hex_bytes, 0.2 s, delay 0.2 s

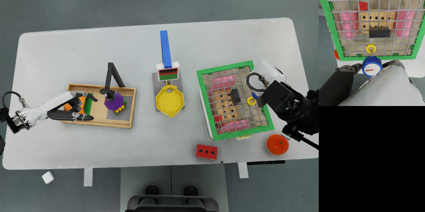R 262 705 251, 25 97 5, -16 -1 99, 39, tips 32 95 226, 41 153 226, 11 109 168, -6 123 161, -22 138 155. L -227 667 187, 94 33 -13, -5 48 88, 59, tips -47 83 231, -57 161 227, -16 105 170, 1 120 164, 17 134 159. Camera 869, -5 96 29, 100 5 0

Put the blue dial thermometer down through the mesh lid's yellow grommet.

81B7FE860800800800C5380080080080080080080080080080080080080080080080080080080080080055E800800800800800800800800800800800800800800800
